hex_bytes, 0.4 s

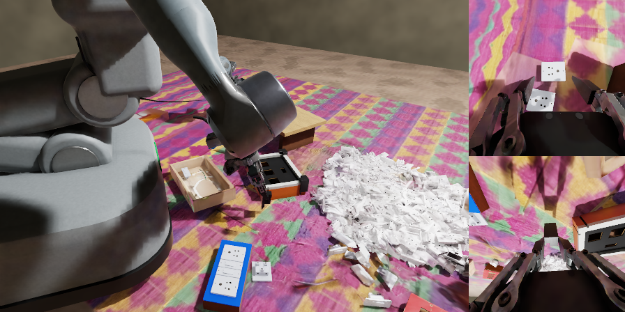R 93 578 747, 37 93 -1, 1 1 100, 28. L 23 608 1513, 29 81 51, 86 0 -51, 73. Camera 663, 0 51 86, 100 0 0

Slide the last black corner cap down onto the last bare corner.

79A83A7206BF7F14A0FFF800800800800800800468
